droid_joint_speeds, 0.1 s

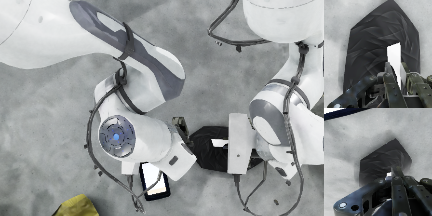R joints -10 29 37 -125 12 163 -66, 538 102 94, 9 41 -91, -97 24 1, 0. L joints -1 31 8 -114 -32 131 -45, 560 215 41, -11 -35 -93, -96 28 1, 18. Camera 561 26 924, -16 4 -99, 23 97 0

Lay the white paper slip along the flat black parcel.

[-0.02, -0.01, 0.01, -0.01, 0.01, 0.00, -0.01, 1.00, 0.00, -0.01, 0.00, -0.01, 0.00, -0.01, 0.00, 1.00]
